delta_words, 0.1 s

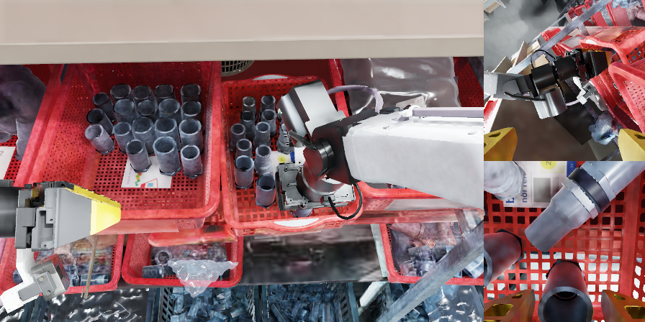R 104 559 329, -2 95 32, 99 -1 11, 45. L -155 422 223, 96 25 13, -28 80 54, 69. Camera 616, 0 82 58, 100 0 0

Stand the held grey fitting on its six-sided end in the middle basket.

R left 1 up 39 near 7 tipaway 7 ccw 2 tipleft 2 open 1 L right 0 open 1
